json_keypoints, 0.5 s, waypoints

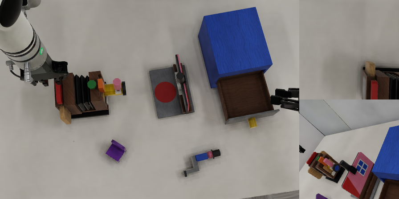R 332 -277 170, 36 80 -48, 51 -60 -62, 30. L 430 189 196, 0 0 -100, -1 -100 0, 20. Camera 168 24 921, 26 -4 -97, -14 -99 0
{"right": {"points": [288.3, -373.4, 227.0, 319.5, -262.5, 185.4, 344.7, -292.3, 154.5]}, "left": {"points": [430.0, 188.9, 315.9, 429.9, 169.1, 195.8, 430.4, 209.2, 195.9]}}

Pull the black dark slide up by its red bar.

{"right": {"points": [288.5, -373.3, 227.2, 319.3, -262.1, 185.8, 344.8, -292.3, 154.4]}, "left": {"points": [428.6, 188.5, 280.8, 428.0, 169.6, 160.7, 428.6, 208.5, 160.9]}}
